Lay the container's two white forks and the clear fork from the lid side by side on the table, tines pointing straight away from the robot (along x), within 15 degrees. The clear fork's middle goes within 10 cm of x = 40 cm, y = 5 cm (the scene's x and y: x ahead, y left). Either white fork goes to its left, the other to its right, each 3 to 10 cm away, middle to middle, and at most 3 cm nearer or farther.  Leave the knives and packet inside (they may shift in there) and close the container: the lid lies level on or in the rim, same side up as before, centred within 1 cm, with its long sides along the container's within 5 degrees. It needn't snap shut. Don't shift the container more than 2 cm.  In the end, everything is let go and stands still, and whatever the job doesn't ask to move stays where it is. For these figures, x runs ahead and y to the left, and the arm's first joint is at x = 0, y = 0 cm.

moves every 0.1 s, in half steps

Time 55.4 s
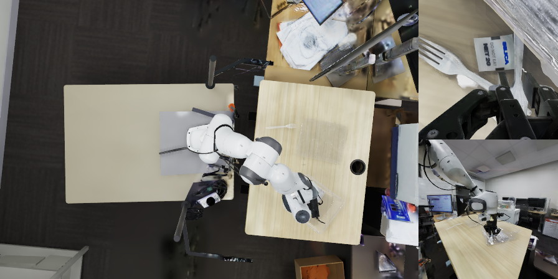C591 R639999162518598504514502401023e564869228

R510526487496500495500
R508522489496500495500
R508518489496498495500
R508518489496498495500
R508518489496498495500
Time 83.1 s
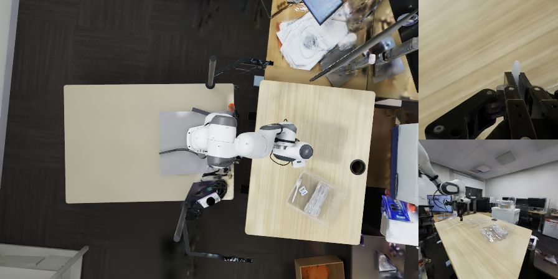C591 R618982239499600501554500584009e521851249

R428524551498440496491
R428528551498440496491
R430530549497438498491
R432534549498438499492
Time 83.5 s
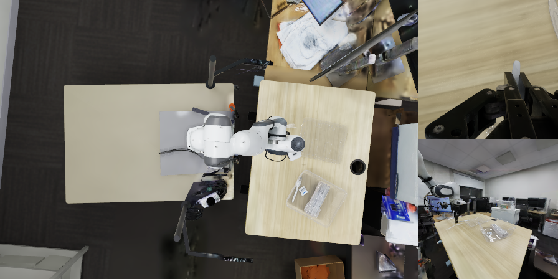C591 R610988247499600501529500596009e517850249

R435536549500440497491
R444544540500448497491
R453548529498458496491
R460544520500466497491
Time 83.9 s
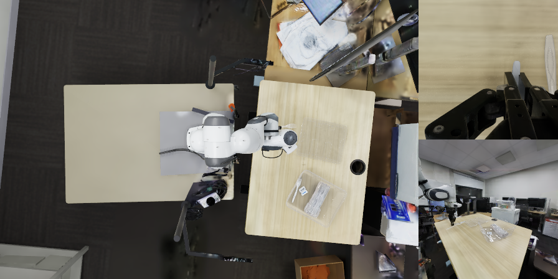C591 R604994253500600501507499600009e517850249

R473544509498476499491
R480540503498482499491
R487536500497488500491
R488532499499490502491
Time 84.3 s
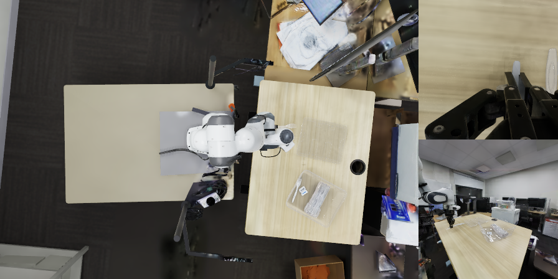C591 R602999254500600500502500600009e522851250

R488524499499492502491
R491522498500492500491
R491520498500492500491
R491520498500492500491
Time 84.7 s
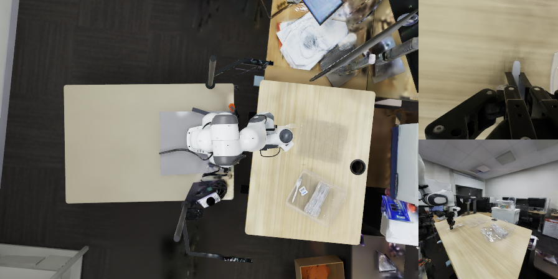C591 R602999254500600500501500600009e526851250

R491520498500494500491
R491514498
R491510498
R491504498500494500518
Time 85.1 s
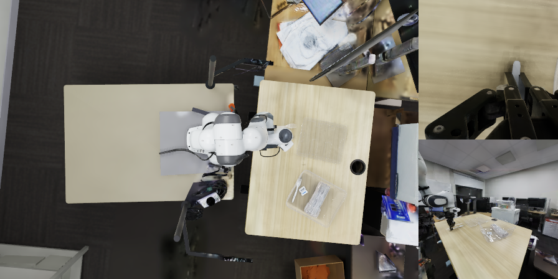C591 R602999254500600499500501600009e529851251

R490502500502494501518
R493500500502494501518
R493500500501494498509
R493500500
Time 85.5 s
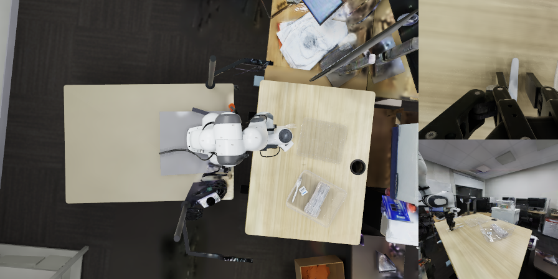C591 R602999254500600499499501600028e529851251

R493500500
R493498500
R494498501
R497496500
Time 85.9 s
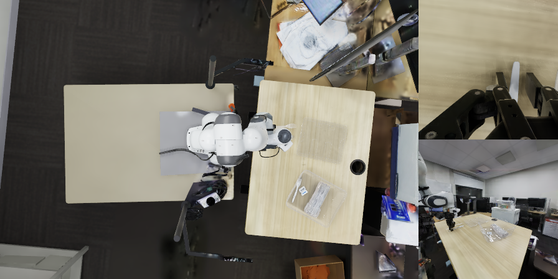C591 R601999254500600500498500600028e529851251

R499496502
R499494502
R500496500
hold
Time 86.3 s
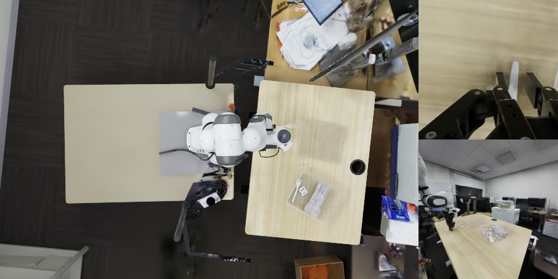C591 R601999254501600500498500600028e528851251

hold
hold
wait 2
R501472496500498503507
R503442492500496503507
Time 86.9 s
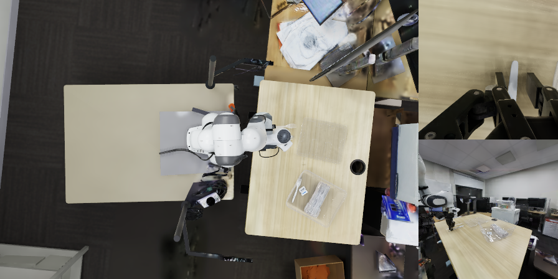C591 R601999254501600500497500600032e526851250

R513406470500482503505
R524380448499470502500
R533370420497458500500
R537370402497454500500
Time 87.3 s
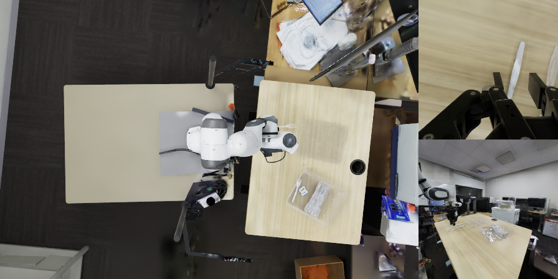C591 R605989249501600501482499598034e513851246

R533398397496456502500
R533424397495458504500
R531448400494462505500
R534470400495464506500
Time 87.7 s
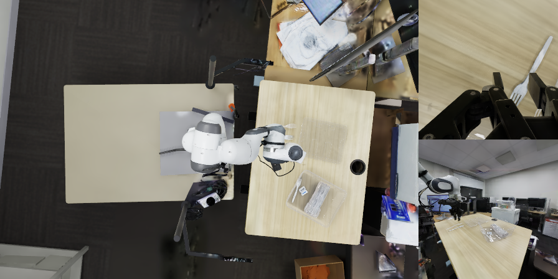C591 R610977236503600502462499593034e506852243

R534482395494464508500
R538492391494466508500
R528500413491476508500
R531502413491476508500
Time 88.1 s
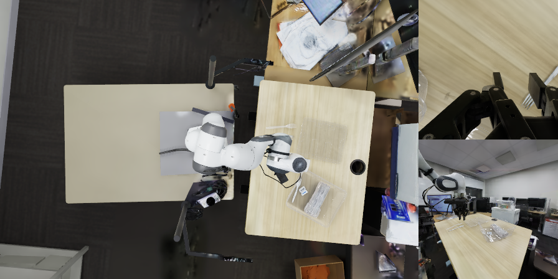C591 R614975224504600503448499586034e510851242

R533504410491472508500
R538504398493468510500
R531504416494476508500
R533506417494476508500
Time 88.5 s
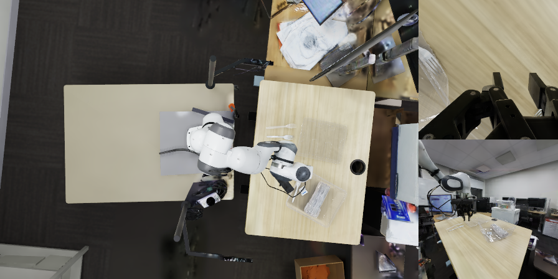C591 R618975212503600501437501578034e517851241

R536506419497474508500
R541506410497472508500
R536506427497478508500
R537508425497478508500
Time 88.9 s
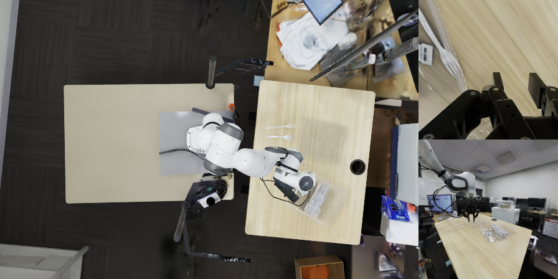C591 R621976201503600500428502569034e524851241

R539510426497476508500
R537510425500474507500
R535510428500476507500
R530510437498480509500
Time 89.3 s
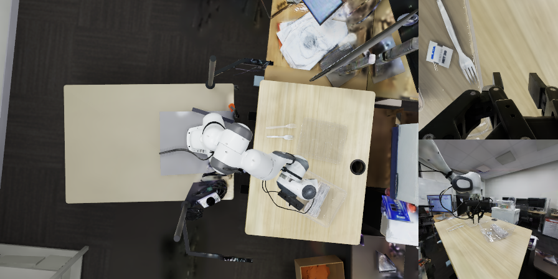C591 R625976191503600501420502560034e532852241

R527508448497484508500
R524508455497486508500
R519506462500490507500
R515506467500492507500
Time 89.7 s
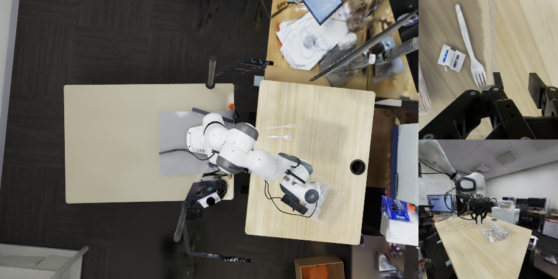C591 R627977186502600500416502554034e538853242

R514506468501492506500
R512506471501494506500
R512506471501494506500
R511504476501494506500
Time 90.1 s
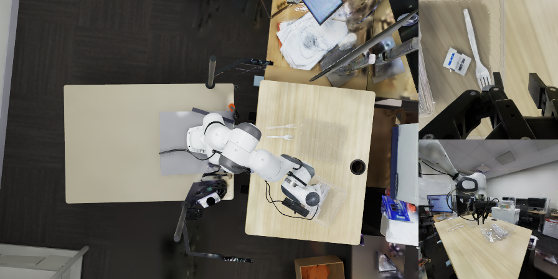C591 R628977182503600499414502551034e540854242

R510504480501496506500
R508504486501498506500
R507504490501500506500
R506504492502500507500
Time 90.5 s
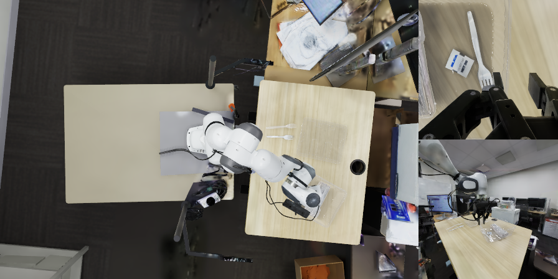C591 R629977181502600499413502550034e542855242

R506504492502500507500
R506502492
R506504495
R504504501
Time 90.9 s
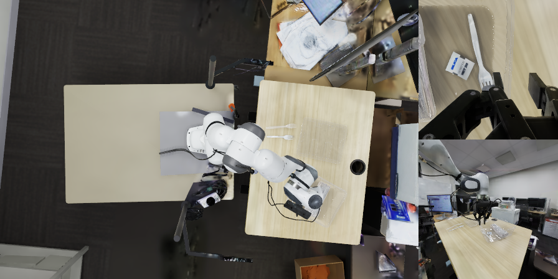C591 R629978180500600500413500550034e544855242

R503502502
hold
hold
R499496502
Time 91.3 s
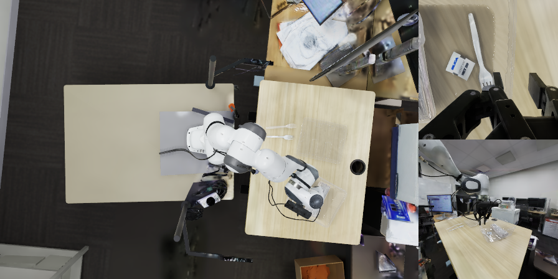C591 R630978180499600500413499550034e546856242

R498496503
R498496503
R498496503
R498496503
R498496503
R498498503
R498498503
R498500503
R498500503
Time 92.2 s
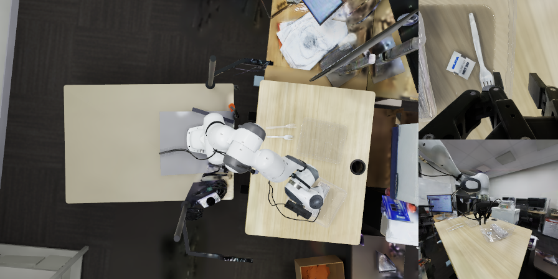C591 R630978180499600500413499550034e545856242

R498502503
R496502502
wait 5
R502518497
R505536496
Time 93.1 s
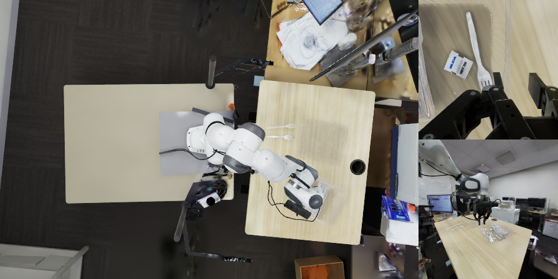C591 R629978181499600501413499550034e545855242

R506548495
R510556490
R511558486
R511554486
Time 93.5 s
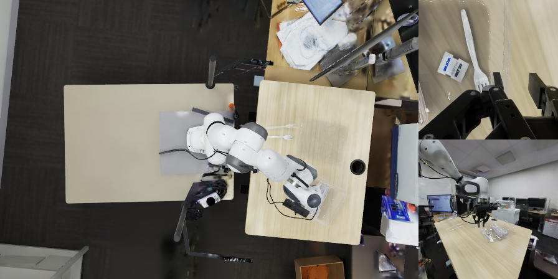C591 R629984182499600502413498550034e548857242

R511542486
R511528486496500499494
R511518486495500496494
R512512487
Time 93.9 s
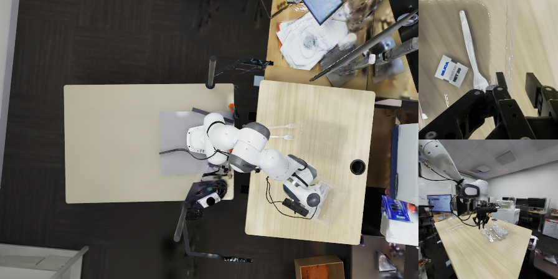C591 R629987182498600501413498550028e550858243

R512512487
R511510488
R507510490
R506508492
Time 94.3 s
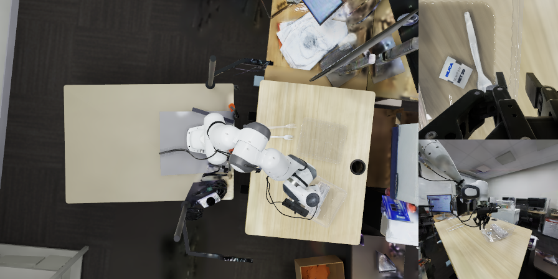C591 R630988181500600500413500550028e551858243

R504506495
R502502497
hold
R501496498500500500493
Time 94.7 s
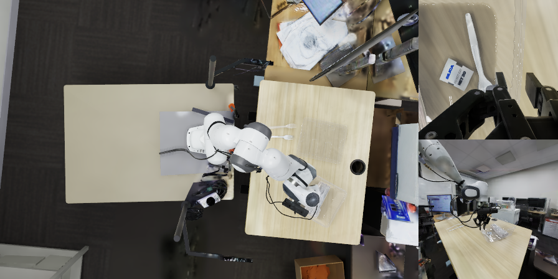C591 R630989180500600499413500550027e552858243

R503496500500500500493
R503496500500500500495
hold
hold
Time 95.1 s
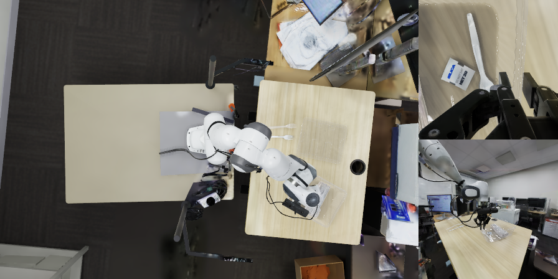C591 R630988180500600499413501550021e552858243

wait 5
R499500502502500501494
R499500502502500501494
hold
hold
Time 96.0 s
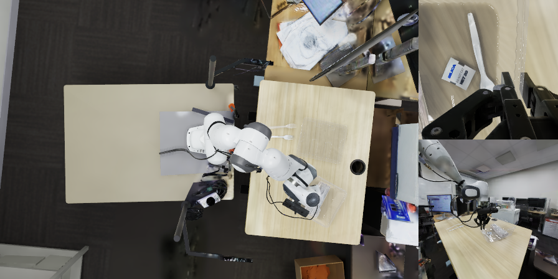C591 R630988180500600499413501550015e552858243

hold
hold
hold
hold
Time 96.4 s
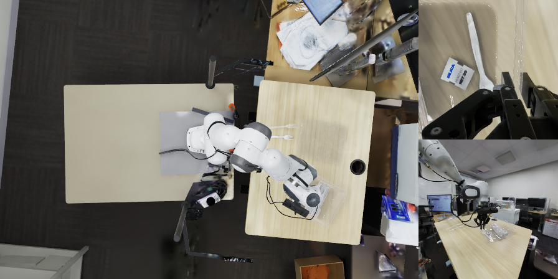C591 R630988180500600500413500550015e552858243

hold
hold
R500500500500500500495
R498500499500500500495
hold
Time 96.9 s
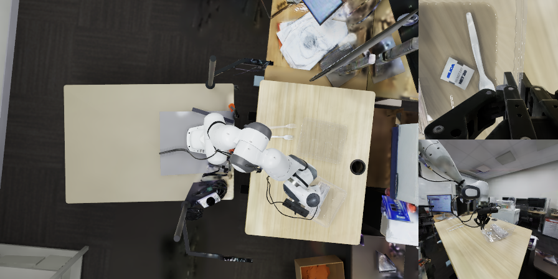C591 R630988180500600500413500550010e552858243

hold
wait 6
R500500500500500500490
R500500500500500500490
R500500500500500500493
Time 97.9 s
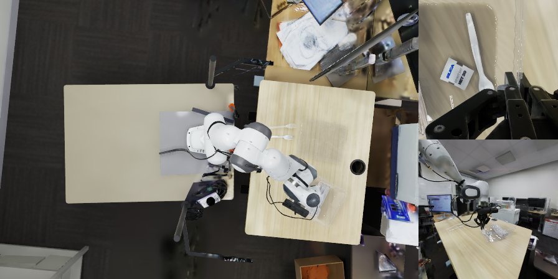C591 R630988180500600500413500550008e552858243

R500500500500500500493
R500500500500500500493
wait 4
R500500497
R498500496500504500493
R496500492500506500493
R494500488500510500493
R491500483499514502493
R489502479499516502493
R489502479499518502493
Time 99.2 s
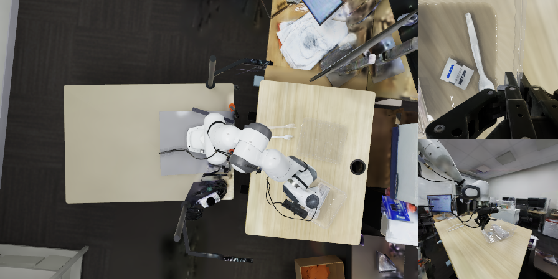C591 R630988179501600500415500552008e552858242

R487504478499518502493
R489504482499516502493
R491504483499514502493
R492504487498512503493
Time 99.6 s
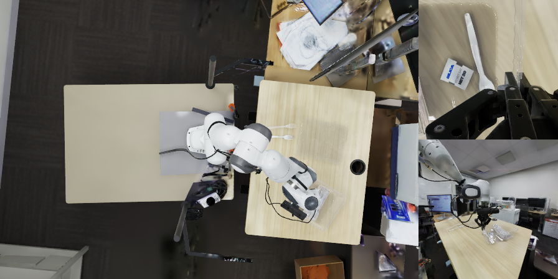C591 R629988177501600500417501556008e552858242

R493504490498510503493
R493506492498510503493
R493506492498508503493
R493506492498508503493
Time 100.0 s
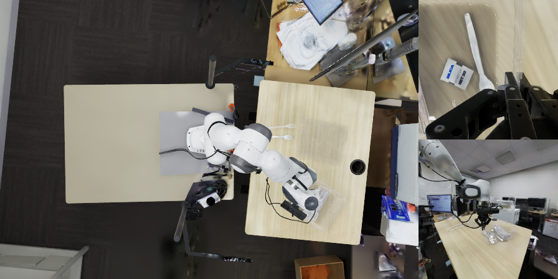C591 R629988177501600500418501557008e552858242

R493506492498508503493
R492506494499506504493
R494504495
R494504498
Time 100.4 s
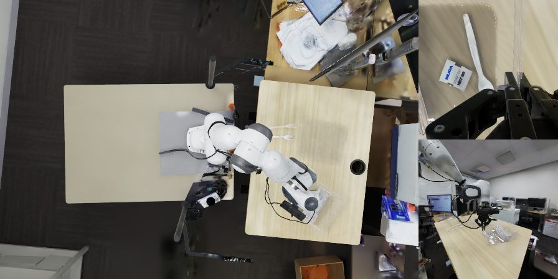C591 R628988176500600500419500559008e553859242

hold
hold
hold
hold
hold
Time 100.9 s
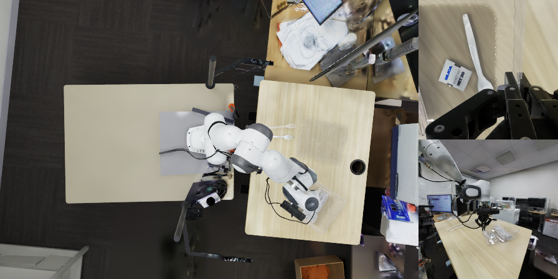C591 R628988176500600500420500559008e553859242

hold
hold
hold
R497500500500500500514
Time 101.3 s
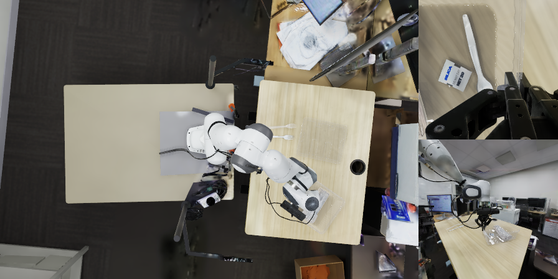C591 R628988176499600500420499559008e553859242

R499500502500500500509
R499500502500500500508
R507496500
R510492500
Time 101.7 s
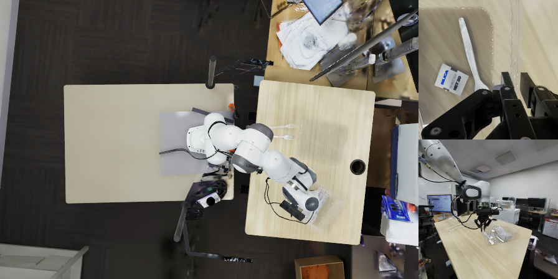C591 R627989176497600500420498560016e554859242

R510492500
R510492500
R510492500
R510492500
R507492500
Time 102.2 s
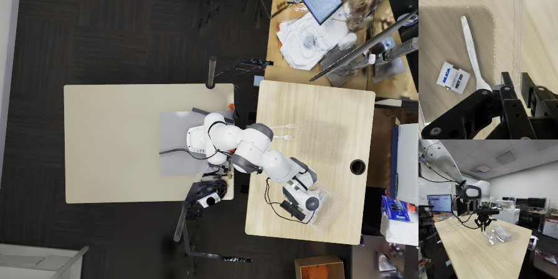C591 R628989176498600500420498559016e554859242

R504494501
hold
R499500502500500497516
R499502502501500498516
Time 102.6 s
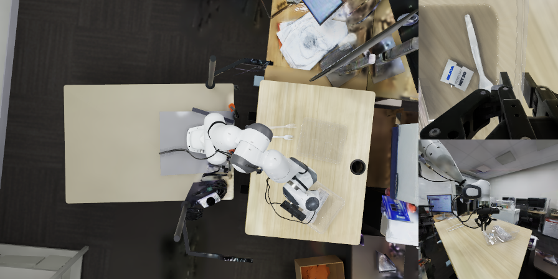C591 R628988175499600499420500559023e553859242

R498504503501500498513
R498504503501500498505
R498504503
hold
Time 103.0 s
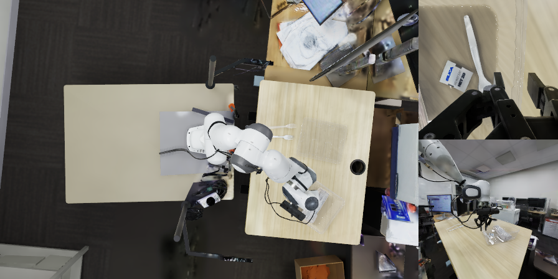C591 R628988175499600499420500560032e553859242

hold
hold
hold
hold
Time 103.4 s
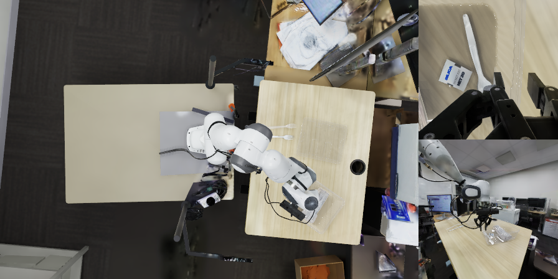C591 R628988176500600500420500560032e552859242

hold
R500480497
R500458497
R510442477499492502521
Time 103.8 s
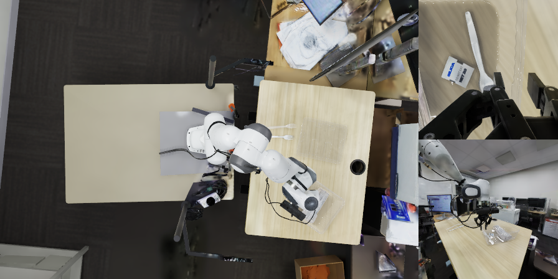C591 R629986176502600500419502559034e551858242

R517432455500486503521
R522448434501480506518
R523468424500478507509
R523490430500480510500
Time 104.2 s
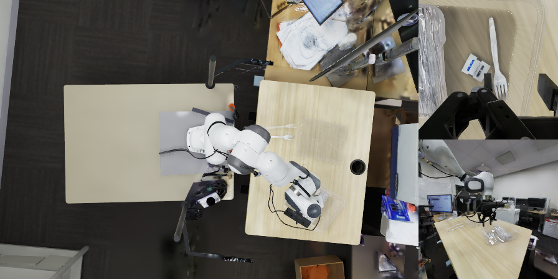C591 R632977168504600500414504552054e550858240

R525506441500482510500
R523514460502488511500
R521514466502490511500
R520512470500492510500
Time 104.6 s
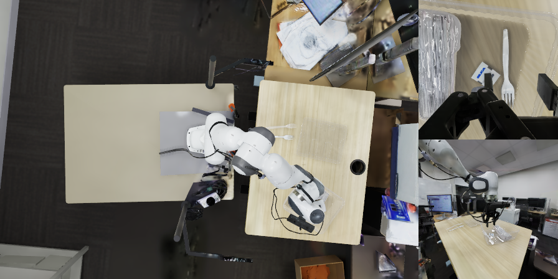C591 R635978162503600499411503546053e555860239

R517508471501492508500
R515506474501492508500
R514506475504494508500
R513506477502494507500
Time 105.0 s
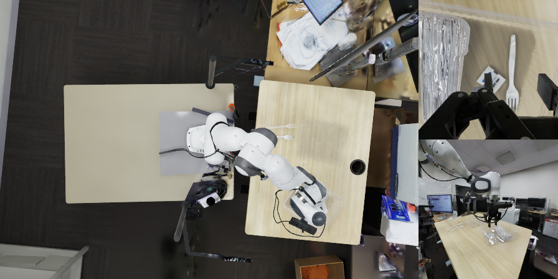C591 R636978159503600499410503543053e558862238

R515506477502494507500
R512508481502496507500
R510508487504496508500
R506508492504498508500
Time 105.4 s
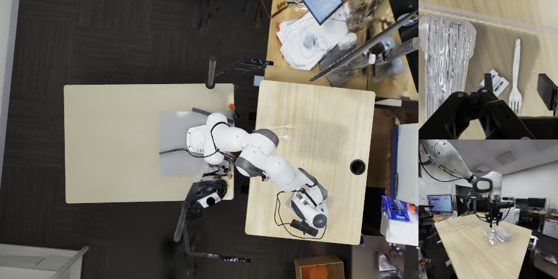C591 R637978157503600499409503541053e559863237

R505508494504498508500
R505506496502500507500
R505506496502500507500
R505506496501500506500
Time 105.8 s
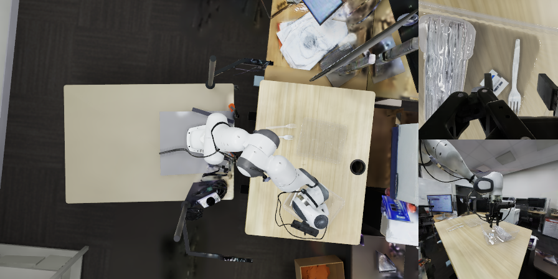C591 R638978157501600500408501540053e561864237

R504506495
R502504497
hold
hold
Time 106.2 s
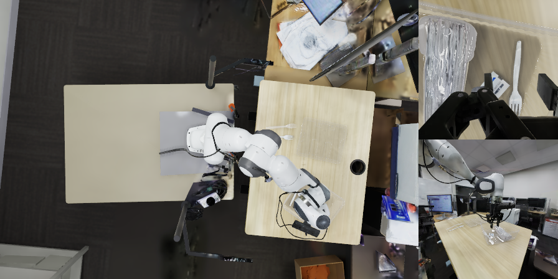C591 R638979156500600500408500540053e563865236

R499496502
R498496503
R498496503
R498496503
R498496503
R498496503
R498496503
R498498503
R498498503
R498498503
R496500502
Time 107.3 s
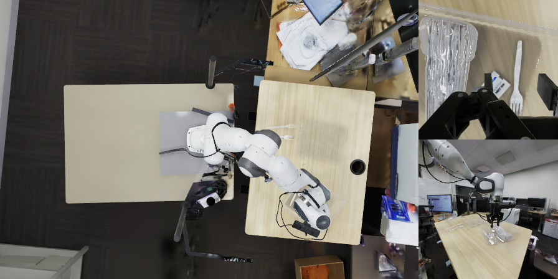C591 R639978156500600499409500540053e562865236

R495502504
R495502504
R496502502
hold
